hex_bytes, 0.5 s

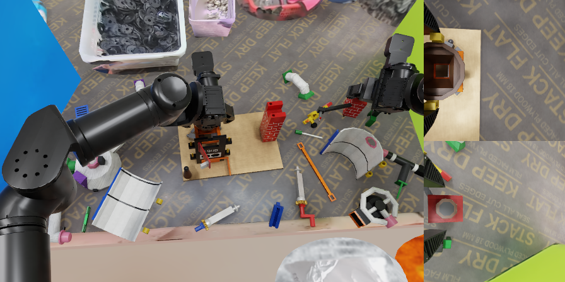R 426 758 491, 13 88 46, 97 0 -26, 55. L -12 779 419, -4 97 25, 99 0 13, 89. Camera 873, 0 91 42, 100 0 0

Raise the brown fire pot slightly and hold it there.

8008008008008008006988AC7FC82D8008008007DC
